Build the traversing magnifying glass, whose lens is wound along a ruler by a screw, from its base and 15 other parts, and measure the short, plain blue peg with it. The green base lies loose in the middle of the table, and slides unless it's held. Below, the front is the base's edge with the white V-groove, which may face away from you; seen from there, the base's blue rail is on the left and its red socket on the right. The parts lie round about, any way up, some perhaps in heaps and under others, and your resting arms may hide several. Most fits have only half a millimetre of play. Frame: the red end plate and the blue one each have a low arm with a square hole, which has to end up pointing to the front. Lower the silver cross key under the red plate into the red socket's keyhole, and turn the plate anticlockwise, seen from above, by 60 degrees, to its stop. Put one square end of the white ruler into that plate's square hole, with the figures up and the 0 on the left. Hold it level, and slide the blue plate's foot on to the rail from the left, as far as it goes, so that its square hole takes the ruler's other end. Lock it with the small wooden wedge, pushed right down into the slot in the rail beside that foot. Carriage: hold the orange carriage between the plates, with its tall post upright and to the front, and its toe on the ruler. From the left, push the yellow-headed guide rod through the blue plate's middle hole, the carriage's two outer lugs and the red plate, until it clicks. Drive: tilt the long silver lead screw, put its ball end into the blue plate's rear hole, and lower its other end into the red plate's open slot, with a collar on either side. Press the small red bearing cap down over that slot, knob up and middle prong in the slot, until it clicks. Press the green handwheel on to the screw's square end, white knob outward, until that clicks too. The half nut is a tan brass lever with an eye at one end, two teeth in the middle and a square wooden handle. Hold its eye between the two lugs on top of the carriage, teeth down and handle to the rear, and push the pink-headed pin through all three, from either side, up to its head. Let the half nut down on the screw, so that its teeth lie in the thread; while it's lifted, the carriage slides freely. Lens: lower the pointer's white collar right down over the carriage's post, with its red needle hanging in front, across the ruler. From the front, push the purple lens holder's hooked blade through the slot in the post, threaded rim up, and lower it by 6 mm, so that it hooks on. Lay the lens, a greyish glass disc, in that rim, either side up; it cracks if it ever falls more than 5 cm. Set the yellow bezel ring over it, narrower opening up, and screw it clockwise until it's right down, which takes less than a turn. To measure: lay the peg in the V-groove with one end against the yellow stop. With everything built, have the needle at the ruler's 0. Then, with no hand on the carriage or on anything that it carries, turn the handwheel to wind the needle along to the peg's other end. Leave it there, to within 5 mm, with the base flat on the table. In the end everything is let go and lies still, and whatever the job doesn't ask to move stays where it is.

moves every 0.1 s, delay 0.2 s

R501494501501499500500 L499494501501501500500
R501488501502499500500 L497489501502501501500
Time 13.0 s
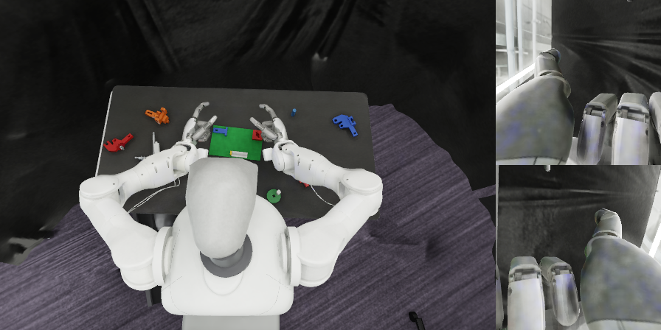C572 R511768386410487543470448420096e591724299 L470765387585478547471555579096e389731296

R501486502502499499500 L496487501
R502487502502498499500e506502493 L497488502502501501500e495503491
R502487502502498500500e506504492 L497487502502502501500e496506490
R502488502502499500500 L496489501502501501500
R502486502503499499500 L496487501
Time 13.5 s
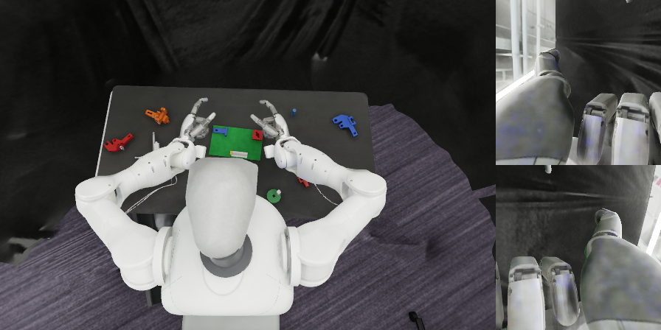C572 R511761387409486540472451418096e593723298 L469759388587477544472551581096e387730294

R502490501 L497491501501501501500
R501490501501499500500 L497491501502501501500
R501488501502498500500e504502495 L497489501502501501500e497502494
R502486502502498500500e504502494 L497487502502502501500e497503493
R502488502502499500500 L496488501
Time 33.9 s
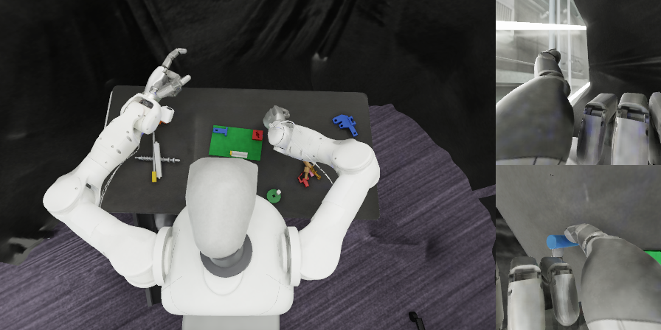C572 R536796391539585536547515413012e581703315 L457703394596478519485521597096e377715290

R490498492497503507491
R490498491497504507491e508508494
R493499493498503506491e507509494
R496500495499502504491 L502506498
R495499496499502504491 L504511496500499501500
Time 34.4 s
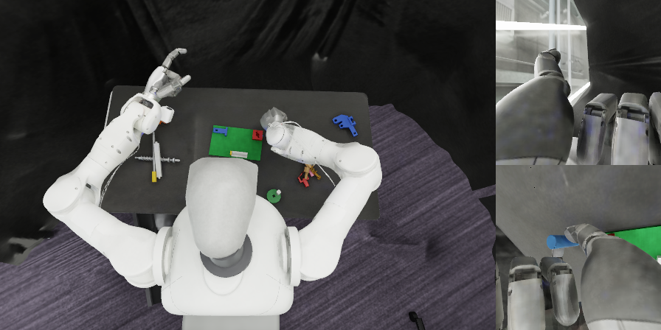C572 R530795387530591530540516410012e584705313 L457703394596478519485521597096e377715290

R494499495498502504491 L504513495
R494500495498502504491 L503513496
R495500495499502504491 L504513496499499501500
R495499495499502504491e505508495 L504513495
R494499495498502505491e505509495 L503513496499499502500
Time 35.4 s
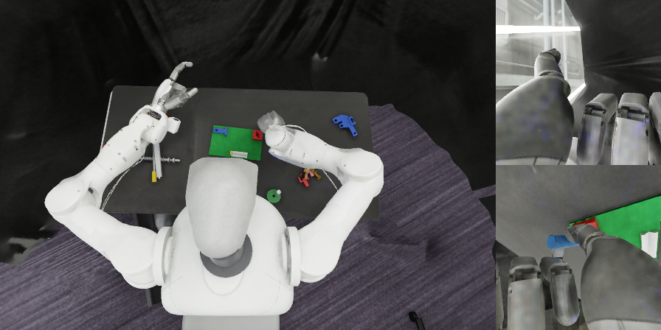C572 R524794382517596523531517406012e587709310 L460715390596481522482522596096e377717289

R494501495498502504491 L504513495499500501500
R495501495499502504491e504509495 L505513495499499502500
R495500495499502505491e504510494 L504513496
R496501496498502504491 L503512496
R495501496498502503491 L504512496499500501500
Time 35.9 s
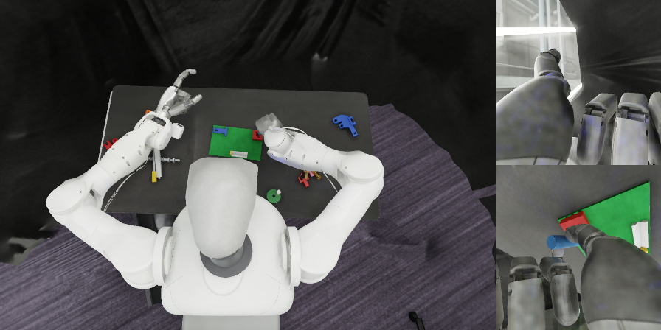C572 R520795379510598520526517405012e588711309 L463721388596484523480522595096e377719288

R494501495499502504491 L505512496
R494501495499502505491 L504513496499499501500
R495501495498502504491 L504513495
R494501495498502504491 L504513495500499501500
R494501495499502504491e502509495 L505513495500499502500
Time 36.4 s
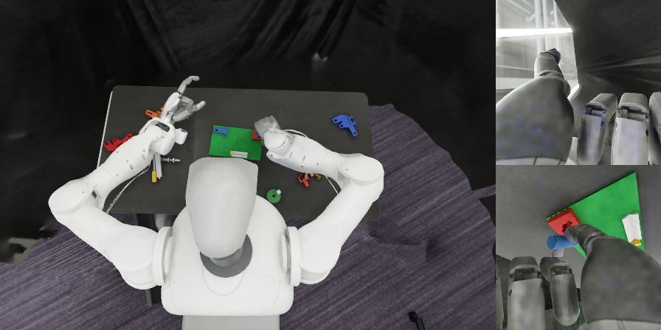C572 R517795376503599517521516404012e588714307 L464728386596486525479523595096e377720288

R495502495499502504491e502510495 L505513495
R496502495498502504491 L504511496499500501500
R495501496498502504491 L504511496
R495501495499502504491 L504512496499499501500
R494501495499502504491 L504513496
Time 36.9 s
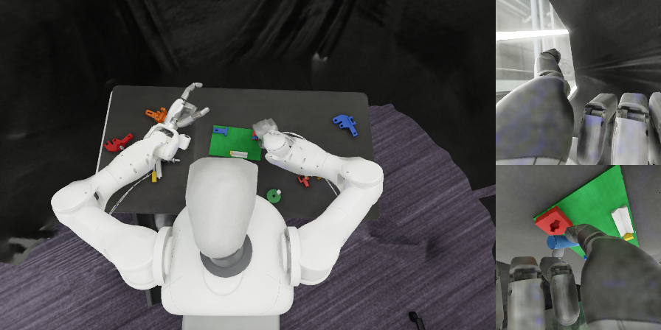C572 R514796374496599514516515402012e589717306 L467734383596488526478524595096e378722287

R495502495498502504491 L504513495499499501500
R494502495498502504491 L504513495
R494501495498502504491 L505513496500500501500
R494501495499502505491 L505513496499500502500
R495501496499502504491e502509495 L504511496
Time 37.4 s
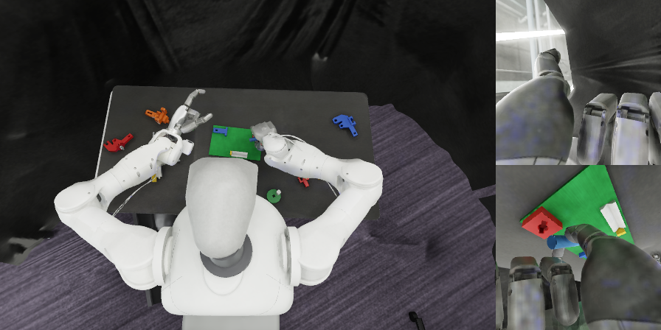C572 R511797371488599512512513402012e589718305 L469741381596490527476524594096e379724287

R495502495498502504491e501509495 L503511496500499501500
R495502495498502504491 L504512496
R495501495499502504491 L505513495499499501500
R494501495499502504491 L504513495
R495502495498502504491 L504513495499499501500
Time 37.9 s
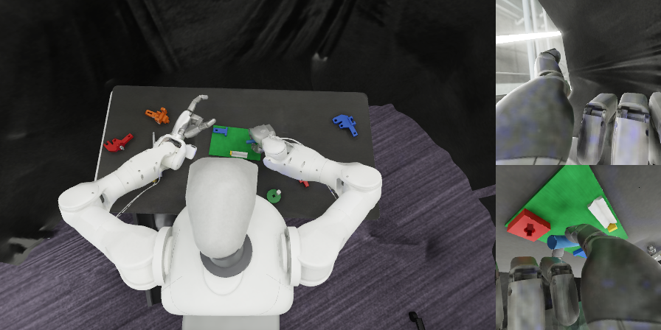C572 R507797369481598510507511401012e589721303 L471747379596492528474525593096e380726288

R494501495498502504491 L504513496e503510497
R494501495498502504491 L505513496499500501500e503510497
R495501495499502504491 L504512496
R495501495499502504491 L504511496500499501500
R495502495498502504491 L504512495
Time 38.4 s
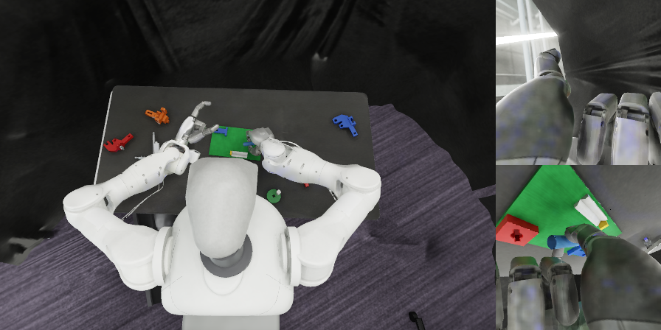C572 R504798366473596508503509400012e589723302 L473754376595494529473526593096e381730287

R494502495498502504491 L504513495499500501500
R493501495499502504491e500509495 L504513496499499502500
R494501495499502504491e500509494 L505513496
R495502495498502505491 L505513495499500501500
R494502495498502505491 L504512495
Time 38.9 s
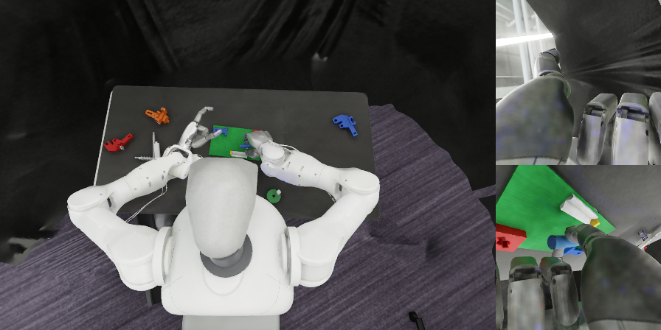C572 R501798364466594507498507400012e589726300 L475761374595497531471526592096e382732287

R495502495499502503491 L503511496499499501500e504510495
R495501496499502503491 L504510496e504510495
R495500497498501503491 L504510496
R496501497499501503491 L503509497500499501500
R497501497499501503491 L502508497
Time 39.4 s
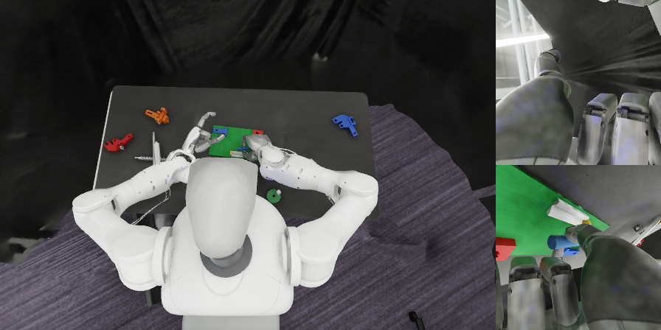C572 R498799361460591506495504400012e589728299 L477767372595499532470527592096e384736286

R497501497 L502507498
R497500497499501502491 L502506498
R497500497 L502506498499500501500
R498501498500501502491 L502506498
R498501499 L502505498e502507495
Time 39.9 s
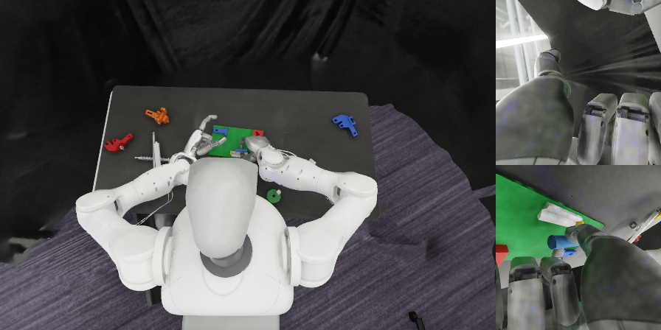C572 R496800360456590505493502400012e589730299 L478770371595500533469527591096e385738286

R498500499499501502491 L502504498e502507495
R498500499 L501504498
R498500498 L501503499
R498500499 L501503499
R499500499500501501491 L501503499500499501500
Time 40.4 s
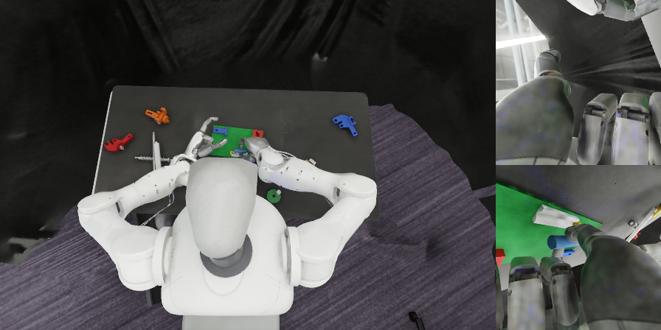C572 R495800359453588505491501400012e589730298 L479773370595501533468527591096e386740285

R499500499 L501503499
R499501499499500501491 L502503498
R499500499 L501504498
R499500499500501501491 L501504499
R499500499 L501503499
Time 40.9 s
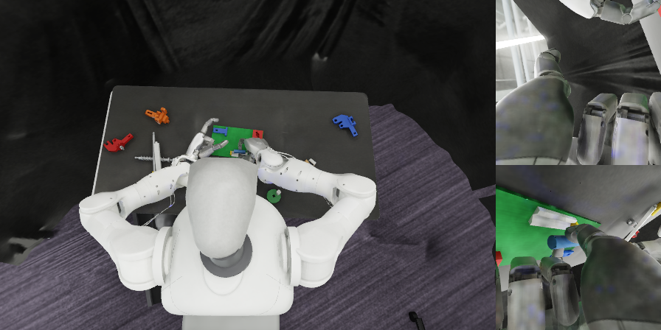C572 R494800359452587504491500400012e588731298 L479774369594501533467527591096e387740285

R499501499500500501491 L501503499e502506495
R498500499499500502491 L501503499e502506494
R498500499 L501503498
hold
hold
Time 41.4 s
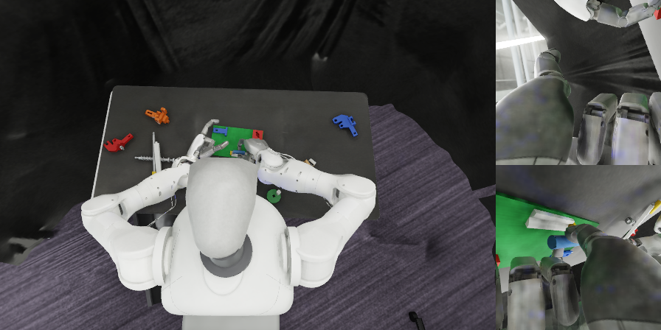C572 R494800358450586504490499401012e588731297 L480776369594501534467527591096e388742283

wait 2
R500502500
R500504500501501500491
R500504500
R500504500
R499503501500501500491
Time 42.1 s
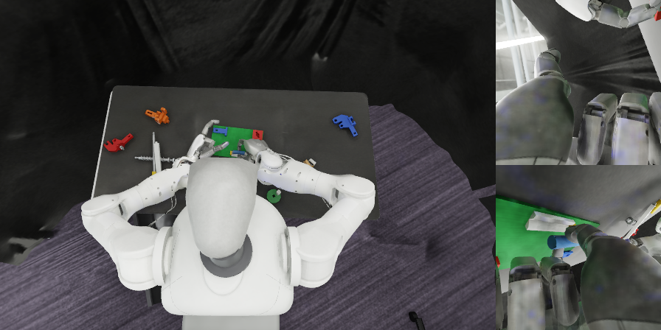C572 R493801358449586505489499401012e588732297 L480776368594502533467527591096e388742283

R499503500
R499503500
R499503500
R499503500
R499503500
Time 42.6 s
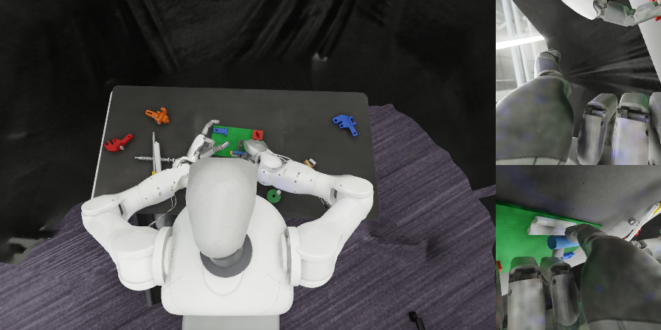C572 R493803358450586506488499401012e587733298 L480776368594502533467527591096e388742283

R499503500501501500491
R499502500
R499501500
R498500500
R497500500
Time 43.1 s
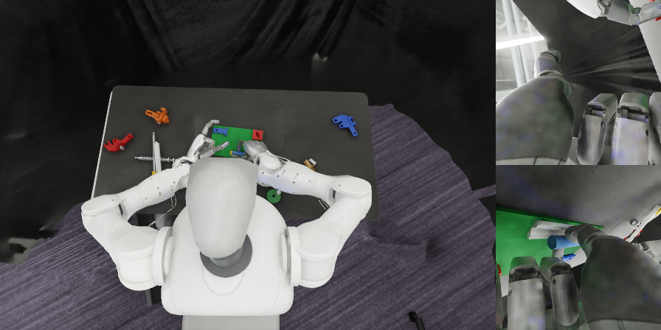C572 R493804358450586507487500401012e586734298 L480776368594502533467527591096e388742283

R497500501
hold
hold
hold
hold
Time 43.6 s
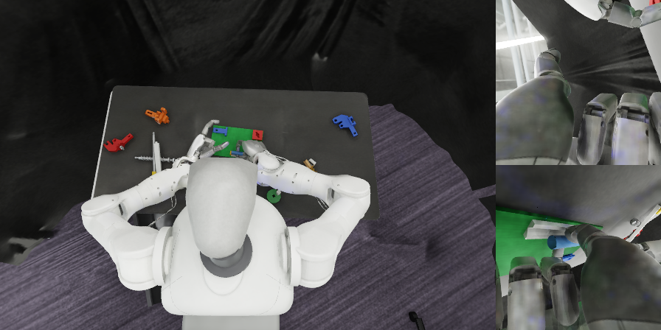C572 R492804359450586507487500401012e585734298 L480776368594502533467527591096e388742283

R500500500500500500518
R500500500500500500518
R500500500500500500512
hold
hold
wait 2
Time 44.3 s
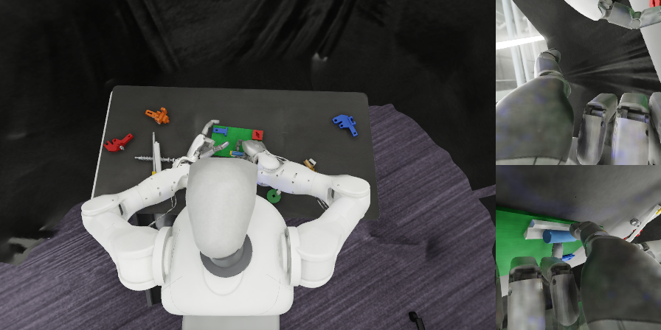C572 R492804359450586507487500401024e586734298 L480776368594502533467527591096e388742283

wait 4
R502495499
R504489499
R506487500
R506487500
R505489500
R502495501
hold
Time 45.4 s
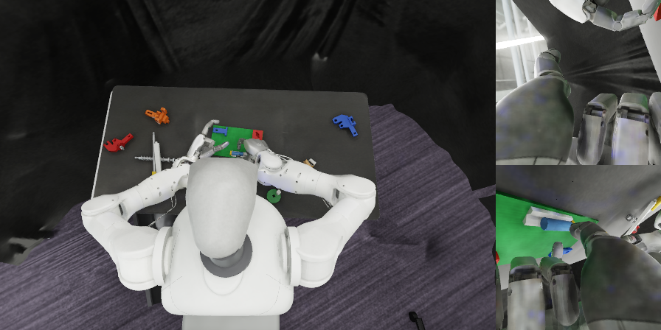C572 R494798358450586507487500401024e589732297 L480776368594502533467527591096e388742283

hold
hold
R505498498495504504475
R509497497492508509475
R507498498495506506500
R506499498495505505500
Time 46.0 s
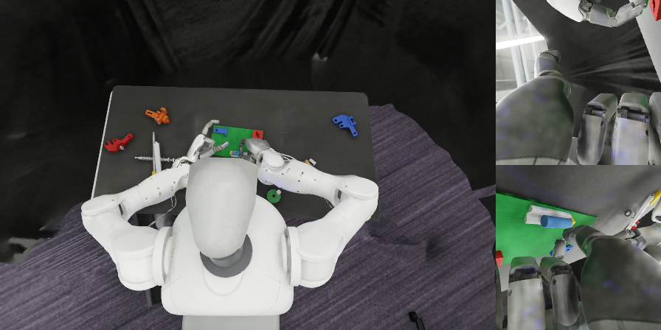C572 R495797358446584505483495402002e590731296 L480776368594502533467527591096e388742283

R507499498493507507500
R507499499494506507500
R504502499497504504500
R503505499498503502500
R502506499498502502500e500497503
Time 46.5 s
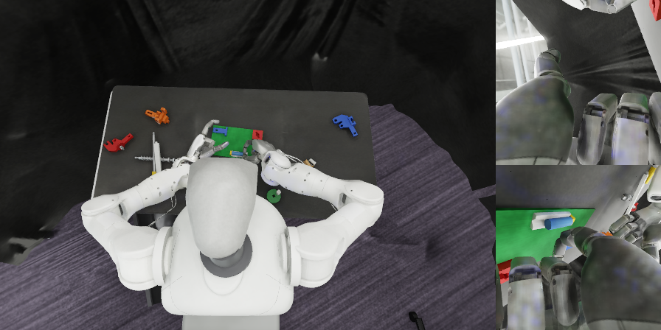C572 R498796357437577503474483405000e593731292 L480776368594502533467527591096e388742283

R502505500e500496504
R502504501499501501500
R501505500499502502500
R501504499
R501503499499501501500
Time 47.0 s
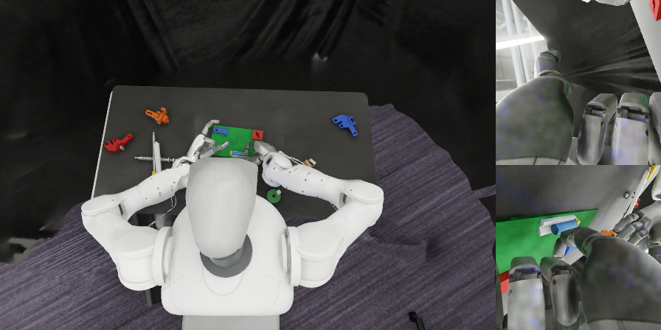C572 R499799357434575503471479406000e593731293 L480776368594502533467527591096e388742283

R501503500
R501503500499501501500
R501503500
R501503500499501501500e499496504
R501503500499501502500e499495505
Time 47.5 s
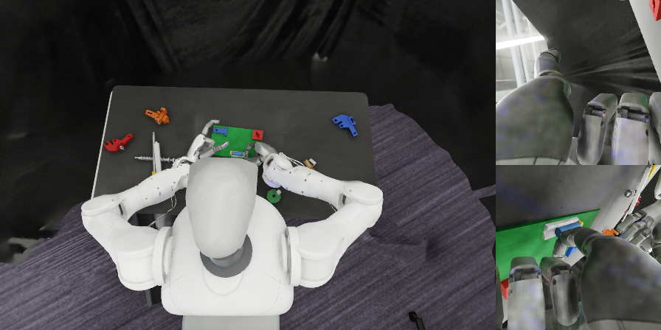C572 R500801356433574503470477407000e593731292 L480776368594502533467527591096e388742283

R501503500499501501500
R501503500
R501503500499501501500
R501503499
R501502500499501501500
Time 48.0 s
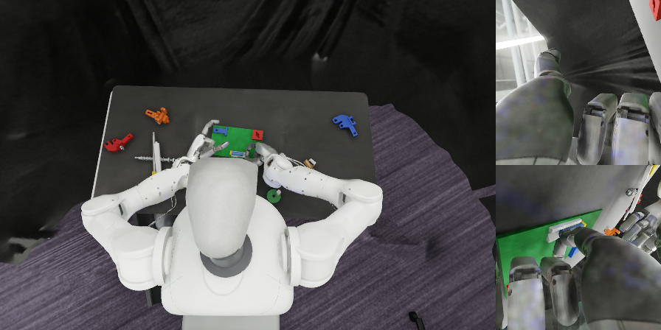C572 R500802356432573503469475408000e593730293 L480776368594502533467527591096e388742283

hold
hold
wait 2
R498501500
R497501500501501500500
R497501500
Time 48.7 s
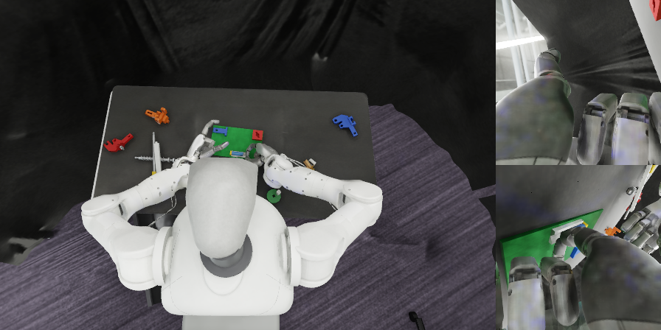C572 R501803356431572503468474409000e593731293 L480776368594502533467527591096e388742283

R497501500
R498501500
R498500500
R497500501
R497500501e497496507
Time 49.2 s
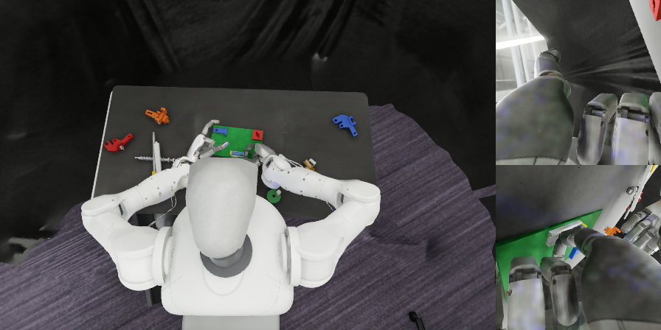C572 R499803356431572504468474409000e592732294 L480776368594502533467527591096e388742283

R497500500e497495507
hold
hold
hold
hold
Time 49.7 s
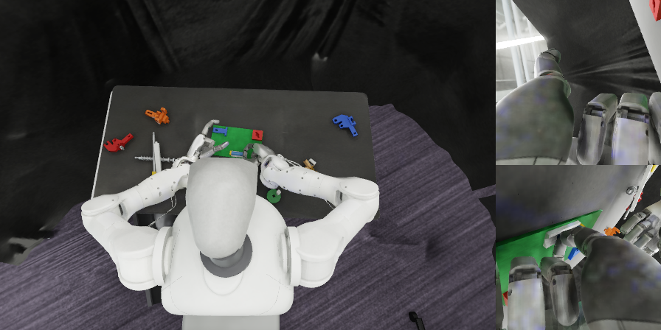C572 R498803357431572504468475409000e591731295 L480776368594502533467527591096e387742283

L494501500498500502460
L488502500497500504460
L486502501498499504465
L486503500498499504483
L486503500498500504493
L486502500497500504500
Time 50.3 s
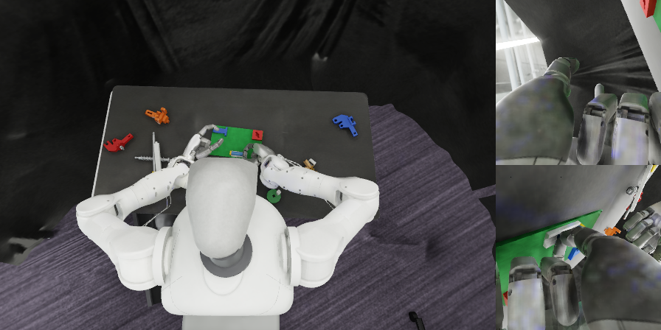C572 R498803357431572504468474409000e591731296 L475777369594507534465528590039e385739282

L486502500497499504500
Re499494506 L488502500498500503500
Re499493507 L488502500498500503500
L487502500498499504500
L486503500498499504500
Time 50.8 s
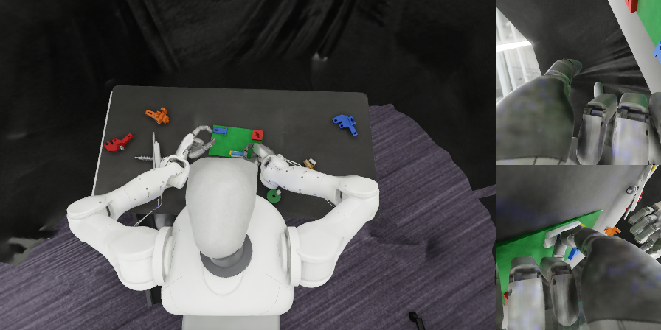C572 R498803357431572504467474409000e591730297 L469778369593515534463529588035e381735280

L486503500498500503500
L486502500498500504500
L486502500497500504500
L486502500497500504500
Re499494506 L488502500498499503500
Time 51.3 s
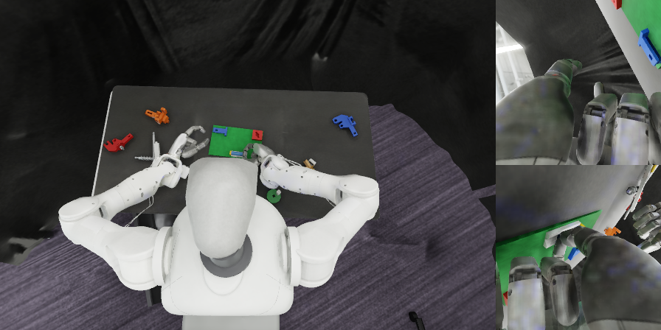C572 R498803357431572504468474409000e590729297 L461780369591523534460530587035e377731279

Re498493506 L488502500498499503500
L487503500498500503500
L486502500498500504500
L486502500497499504500
L486502500497499504500
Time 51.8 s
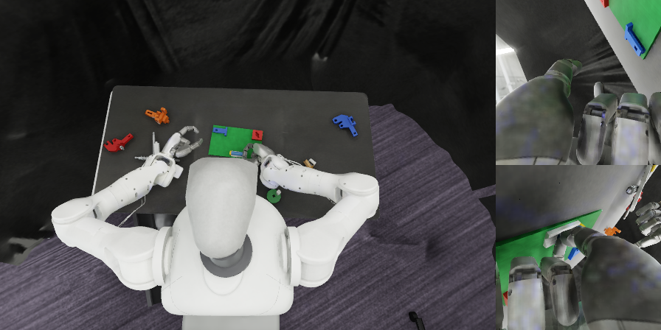C572 R498803357431572504468474409000e590728298 L455781369589530534458531585035e375728277

L486503500498500504500
L486503500498500504500
Re498494506 L488502500498499503500
R503500500e500492505 L488501500498499503500
R507500500 L487502500498500503500
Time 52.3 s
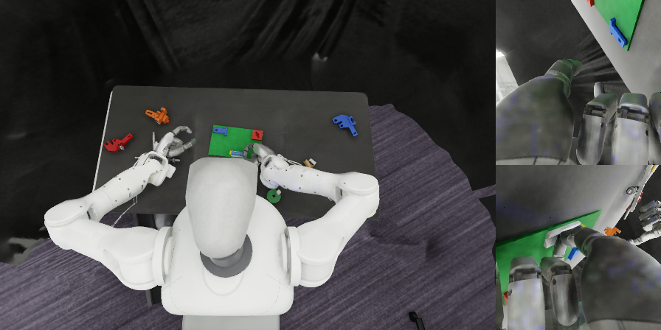C572 R498803356431572504468474409000e590727299 L448783370587538533455531584035e373724275

R509501499 L486503500498500504500
R508501499 L486503500497500504500
R508500499 L486502500497499504500
R509500499 L485502500498499504500
R509501499 L486502500498500504500
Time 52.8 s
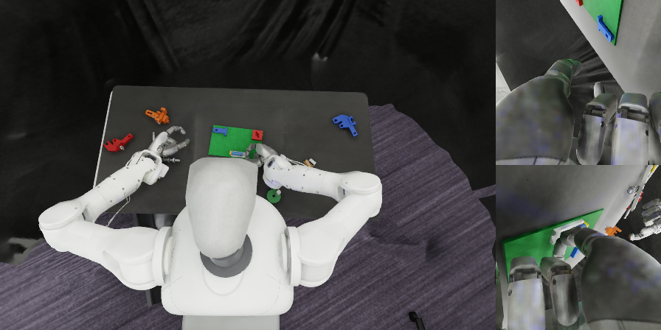C572 R501803356431572504468475409000e592725299 L441784370584545532452531582035e371721273

R507501499 L489502500498500503500
R508497501500501502500e503492501 L489502500498499503500
R510494503501502503500e505491499 L487502500497499503500
R512493505501503503500 L486502500497500503500
R512493504501503503500 L486502500498500504500
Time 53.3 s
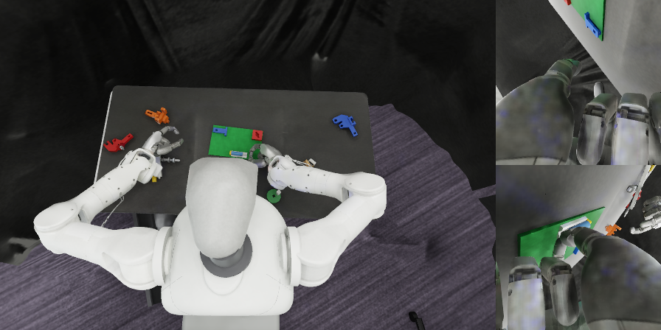C572 R505802356430571505468474409000e594723297 L434785370580551531449531580035e370719272

R512492504501503503500 L486502500498499504500
R512493504501503503500 L486503500498499504500
R512493504501503503500 L486503500498500504500
R511493504501502503500 L487502500498500503500
R511493504501502503500 L487502500497499503500
